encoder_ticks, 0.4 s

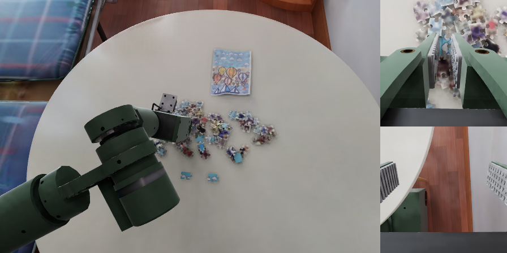R joints 123 -86 73 134 15 -146 -151, 321 -433 131, 32 1 -95, -2 -100 -2, 85. L joints -117 -116 145 -69 12 88 -50, 550 46 20, 44 -6 -90, -14 -99 0, 12. Camera 279 -48 604, 41 10 -91, 12 -99 -6
3448,1068,2881,3571,2221,391,333,85,721,730,3693,1266,2185,3046,1476,12

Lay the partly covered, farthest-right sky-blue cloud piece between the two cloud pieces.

3448,1068,2881,3571,2221,391,333,85,719,729,3692,1263,2184,3052,1477,6
